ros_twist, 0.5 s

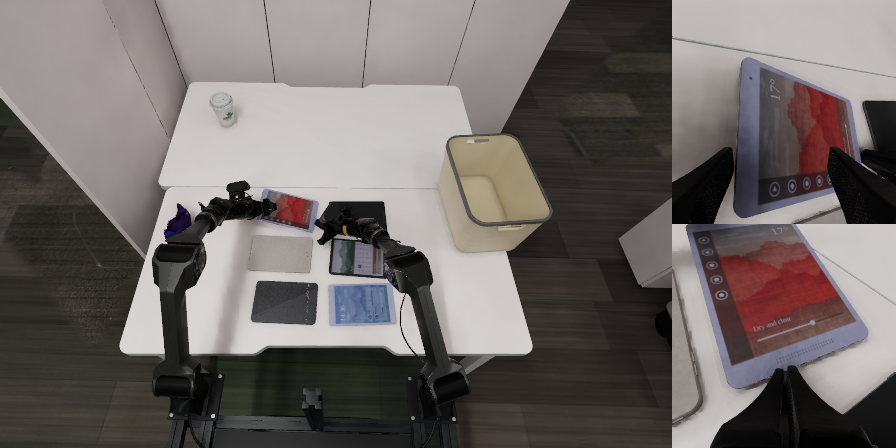R 547 9 11, 44 72 -54, 85 -53 -1, 2. L 565 190 69, 56 -44 -70, -14 -88 45, 73. Camera -152 -34 1096, 54 -1 -84, 1 -100 2

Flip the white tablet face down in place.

right_twist: {linear: {x: 0.002, y: -0.014, z: -0.015}, angular: {x: -0.03, y: 0.01, z: -0.02}}
right_gripper: {position: 0.002}
left_twist: {linear: {x: 0.007, y: 0.026, z: 0.008}, angular: {x: -0.24, y: 0.17, z: -0.04}}
left_gripper: {position: 0.070}
